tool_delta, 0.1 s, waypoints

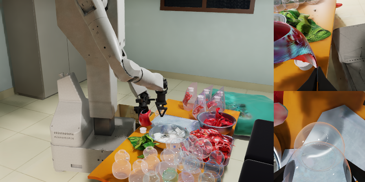R 164 826 1822, 0 100 -1, -6 1 100, 73. L 18 869 1824, -19 35 -92, -96 14 25, 2. Base. Camera 935, 0 34 94, 100 0 0

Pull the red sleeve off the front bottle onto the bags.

R500501501500500500490 L501506501500500500498 B500500500
